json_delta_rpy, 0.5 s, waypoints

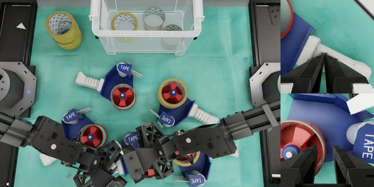R -199 1 48, -19 46 -87, 92 39 0, 16. L -256 92 46, -36 -34 -87, -69 72 0, 0. Camera -133 3 687, 19 1 -98, 1 -100 -1

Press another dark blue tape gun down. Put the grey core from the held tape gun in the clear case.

{"right": {"position": {"x": -0.2, "y": -2.6, "z": -11.9}, "rotation": {"roll": -0.9, "pitch": -0.4, "yaw": 0.3}, "grip": 0.00}, "left": {"position": {"x": 3.7, "y": 5.9, "z": -11.7}, "rotation": {"roll": 0.1, "pitch": -0.1, "yaw": -0.1}}}
